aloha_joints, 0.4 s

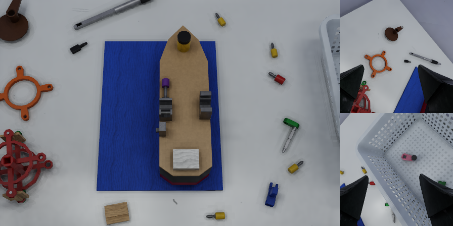R joints -12 63 46 -11 8 30, 343 -386 191, 82 -32 -47, -52 -77 -38, 84. L joints -7 42 44 -23 -30 -43, 282 337 253, 86 40 -31, 51 -70 50, 84. Camera 4 4 860, 37 0 -93, 2 -100 1
[-0.117, 0.736, 0.767, -0.394, -0.523, -0.744, 1.00, -0.215, 1.094, 0.797, -0.195, 0.136, 0.523, 1.00]

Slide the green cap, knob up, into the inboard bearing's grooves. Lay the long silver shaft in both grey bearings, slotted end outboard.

[-0.118, 0.803, 0.862, -0.434, -0.482, -0.699, 0.53, -0.230, 1.115, 0.869, -0.312, 0.148, 0.507, 0.40]
